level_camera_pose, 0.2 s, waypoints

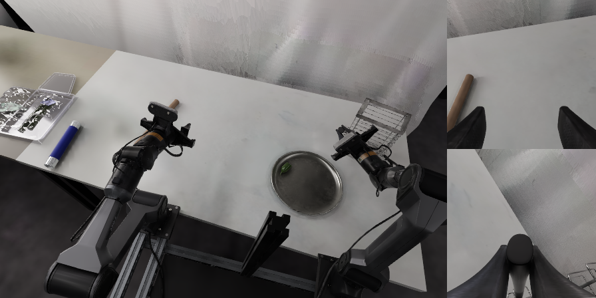R 433 681 532, -22 21 95, 64 -71 30, 16. L -132 579 476, 29 46 84, 92 12 -38, 58. Camera 833, 1 83 55, 100 -1 0
R608670383478521595564429530016 L467645369529546584592512462058

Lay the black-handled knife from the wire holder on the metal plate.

R608667383482517597571434525000 L467645369529546584592512462057
